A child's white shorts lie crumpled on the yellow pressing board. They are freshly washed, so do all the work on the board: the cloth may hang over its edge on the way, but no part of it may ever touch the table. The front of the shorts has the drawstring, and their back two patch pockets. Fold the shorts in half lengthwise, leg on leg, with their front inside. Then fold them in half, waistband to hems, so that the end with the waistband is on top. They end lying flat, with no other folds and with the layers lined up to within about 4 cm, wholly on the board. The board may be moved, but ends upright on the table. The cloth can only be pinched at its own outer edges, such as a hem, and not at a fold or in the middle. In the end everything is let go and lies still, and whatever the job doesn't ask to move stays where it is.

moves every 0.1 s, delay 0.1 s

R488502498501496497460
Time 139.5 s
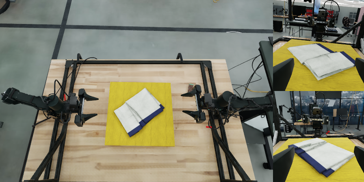C566 R556706321400491502502500600080 L451711321600504505505488401080

R476505496502493494460
R469505494503489492469
R466506492503487491489
R473506495502490493500
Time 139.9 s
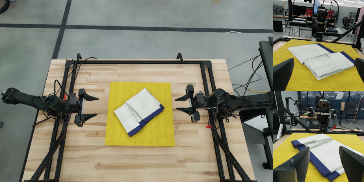C566 R545709320401503489489497599037 L451711321600504505505488401080

R474508494503489492500
R471512495504487489500
R471515494504484488500
R475515494504484488500
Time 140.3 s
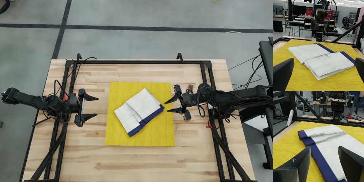C566 R534714318406518472471497596037 L451711321600504505505488401080

R481518496504484488500
R485520497504484488500
R491521497504484488500
R495520498504486489500
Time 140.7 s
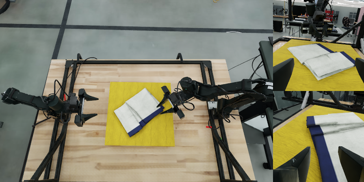C566 R529720317417533456453499588037 L451711321600504505505488401080

R498514500502491493500
R498511501501497498500
R499511501
R500510500
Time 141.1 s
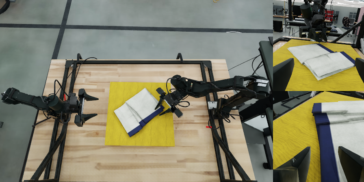C566 R528726317425541448443500582037 L451711321600504505505488401080

R500508500
R500507501
R499505501
R500506501
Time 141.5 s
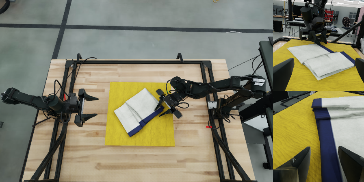C566 R528729317425541448443500582037 L451711321600504505505488401080

R500505501
R500505500
R500504500
R500503500
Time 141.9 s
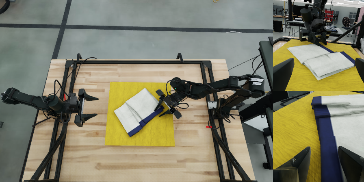C566 R528730317424540448443499582037 L451711321600504505505488401080

R500502501
R501503501
R501503501
R500502500
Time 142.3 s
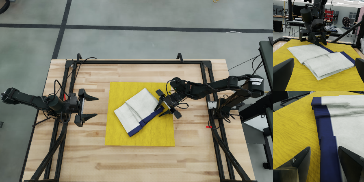C566 R528730317424540448443499582037 L451711321600504505505488401080

R500501500
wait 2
R501502500
R501495500
R500487500
R499489500500500500463
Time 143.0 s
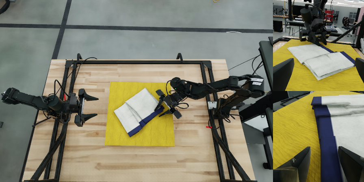C566 R528729317425541448443501582037 L451711321600504505505488401080

R499494501500500500463
R500498501500500500476
R499498501500500500489
R499498500500500501489
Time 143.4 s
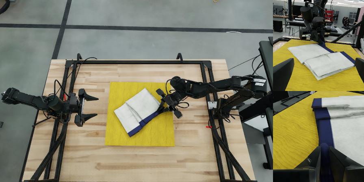C566 R528728317425541448443501582011 L451711321600504505505488401080

R499498500500500501489
hold
hold
hold
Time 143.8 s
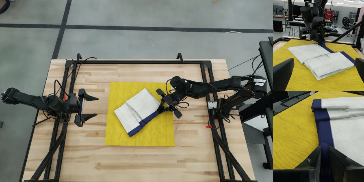C566 R528728317425541448443501582011 L451711321600504505505488401080

hold
R499495502
R499489502
R497481505
R495476507
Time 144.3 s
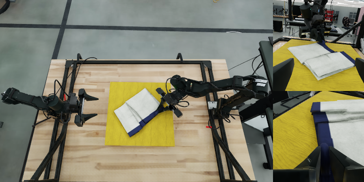C566 R527724318425541448444501583011 L451711321600504505505488401080

R493474509
R493473509
R496484505
R499494502
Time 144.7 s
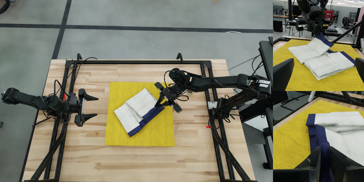C566 R525715321425541448444501583011 L451711321600504505505488401080

hold
hold
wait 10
R496496504497500498490
R493493510493500495490
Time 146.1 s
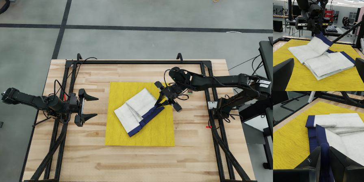C566 R525714322425541448443502582011 L451711321600504505505488401080

R488489517489500492490
R485487521486500491490
R484491523484500490490
R484495524485500489490
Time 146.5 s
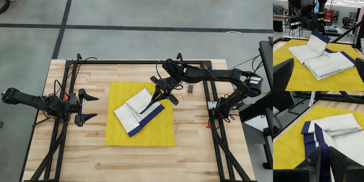C566 R519709330430539441445524580011 L451711321600504505505488401080

R484502523485500488490
R483504524485500489490
R484509522485500490490
R487512519487500492490
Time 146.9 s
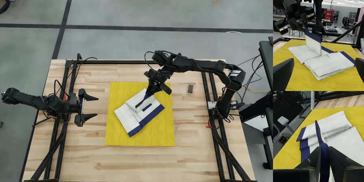C566 R513710338435537434450546574011 L451711321600504505505488401080

R490510514491500494490
R493509510493500495490
R494509508494500496490
R495510507495500497490
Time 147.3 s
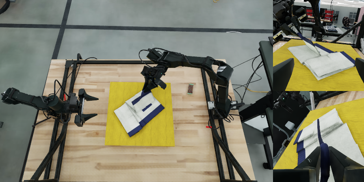C566 R508715345438533429456560566011 L451711321600504505505488401080

R496508505496500497490
R497506504497500498490
R498505504498500498490
R498505504
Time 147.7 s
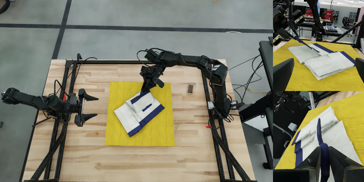C566 R507717346439532427457564564011 L451711321600504505505488401080

R498504503498500499490
R498504503498500499490
R498505503498500498490
R499503502
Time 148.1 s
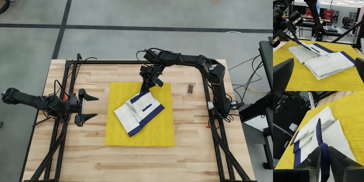C566 R506719348439531427458566562011 L451711321600504505505488401080

hold
hold
hold
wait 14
R500500500499500500522 L496499501500500503464
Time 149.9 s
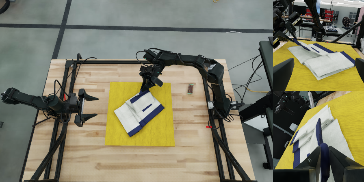C566 R506719348440531427459567562011 L451711321600504505505488401080

R500500500499500500522 L493499503500499506464
R500498500500500500518 L489497505500499509476
R500497500 L487497505500499511494
R500496500 L490497504500499508500
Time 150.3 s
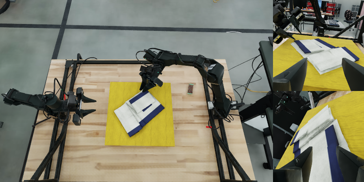C566 R506719348440531426459567562032 L447711322599516506508489401045

R499494502503499500500 L490497504500499508500
R498491504507498500500 L488497505500498510500
R498491503507498500500 L490498504500499508500
R501491500508497500500 L492499504500499507500
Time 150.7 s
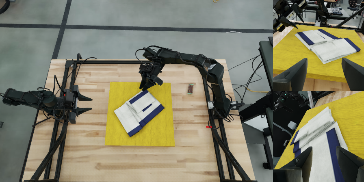C566 R506716349441535427458564565032 L443710324596526507510490401044

R503489498510496500500 L492499504500499508500
R504486497511496500500 L490497504500499509500
R503490498507498500500 L493498502500499506500
R505494496507498500500 L493498502500499505500
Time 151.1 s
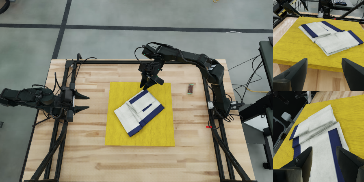C566 R507712347445545430454554570032 L439710325593537508512491401044

R508495492509497500500 L492498503500499506500
R510495490510497499500 L491497504500499507500
R508496491509497499500 L493498502500500506500
R508499492508497500500 L494498503500500505500
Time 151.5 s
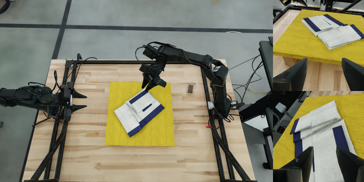C566 R510710344448553433452547574032 L436710326589544510515492401044

R510500490507497500500 L494499503500499505500
R511501489507498500500 L493499502500499506500
R510500489508498500500 L493498503500499506500
R509500490507498500500 L494498503500500505500
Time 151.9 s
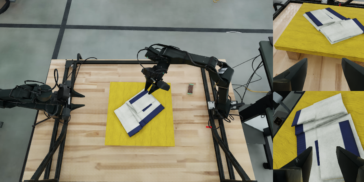C566 R514710340451560437449539577032 L434709327586551511516494402044

R509502491507498499500 L494499501500500505500
R509503490507498500500 L494499502500499505500
R510503490507498500500 L494498503501499505500
R510504489506498500500 L494499503500499505500
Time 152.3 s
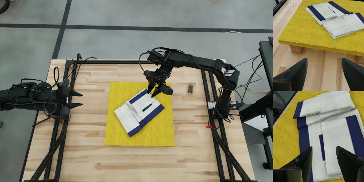C566 R518711335453567442446531579032 L431709328581557512518495402044

R510504490507498500500 L494498502500500504500
R507503492505498500500 L495499502500500503500
R507504493505498499500 L496499502500500504500
R508504491506498500500 L495498502500499505500
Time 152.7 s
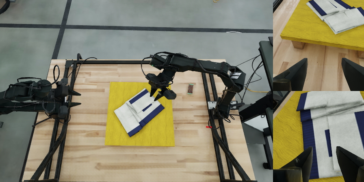C566 R521712332455571446444525579032 L429709329578561512518496402044

R510506490507498500500 L494498502500499505500
R509507490507498500500 L494498502501500505500
R509507491507498500500 L494499503500499505500
R507505494505498500500 L495499501500500503500
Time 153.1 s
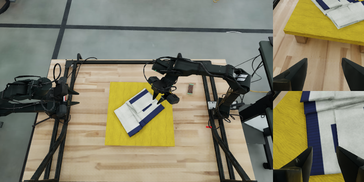C566 R525714328457576451442518579032 L426708330573567513520498402044

R506506494505498499500 L498499501
R507508493507498500500
R508510492508498500500
R507510492508498500500
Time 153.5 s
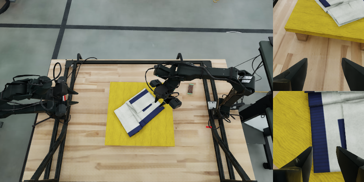C566 R528717324459580456439511578032 L425708330572568513520498402044

R506508493507498499500
R505509496507498499505
R504511497507498500505
R503510497507497500500
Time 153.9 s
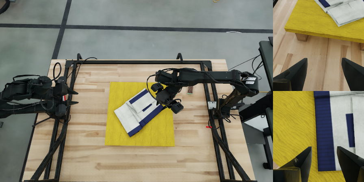C566 R530721322461584463437504577035 L425708330572568513520498402044

R503509497507497500500
R502507498506498500500
R502507499504499500500
R501506500
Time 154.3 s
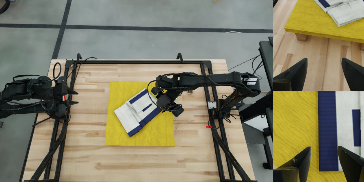C566 R531725321462587470434497575036 L425708330572568513520498402044

R501506500
R500505500
R500506500
R500506499
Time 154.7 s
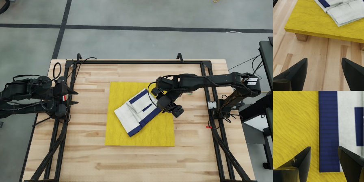C566 R531727321461587470434496575036 L425708330572568513520498402044

R500505500
R500505500
R500503500
R500504500
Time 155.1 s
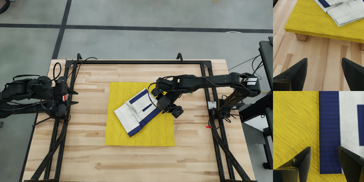C566 R532729321461587470434496575036 L425708330572568513520498402044

R500504500
R499505499
R500505500
R501506500
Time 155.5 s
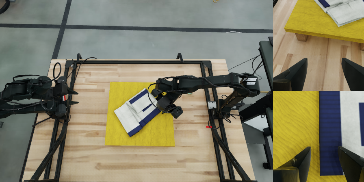C566 R531731321461587470434496575036 L425708330572568513520498402044

R500505500
R500503500
hold
hold
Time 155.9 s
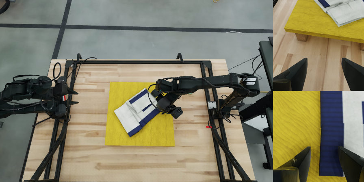C566 R531732320461587470433496575036 L425708330572568513520498402044

hold
R500498500500502499500
R500496500500504499500
R500496500500503500464
